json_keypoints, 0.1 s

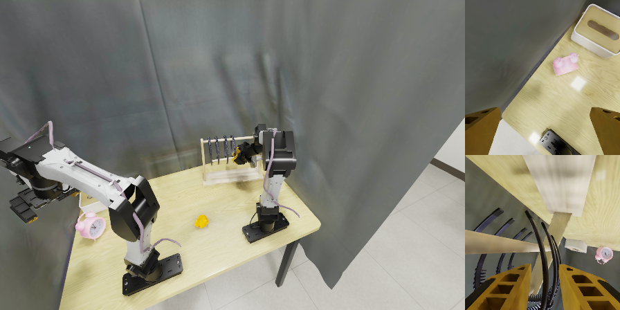R 332 -230 155, 53 61 -60, -84 49 -24, 27. L 169 428 309, 30 35 -89, 62 -78 -9, 94. Camera -389 90 787, 72 -31 -62, -40 -92 0
{"right": {"points": [268.4, -303.1, 226.7, 351.5, -242.1, 160.8, 312.0, -218.8, 149.5]}, "left": {"points": [132.5, 386.4, 415.8, 204.0, 383.7, 303.8, 133.1, 472.3, 314.4]}}

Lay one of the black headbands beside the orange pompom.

{"right": {"points": [268.7, -301.9, 226.8, 351.7, -243.5, 158.7, 313.1, -220.2, 147.5]}, "left": {"points": [132.6, 386.5, 415.7, 204.0, 383.6, 303.7, 133.1, 472.2, 314.2]}}
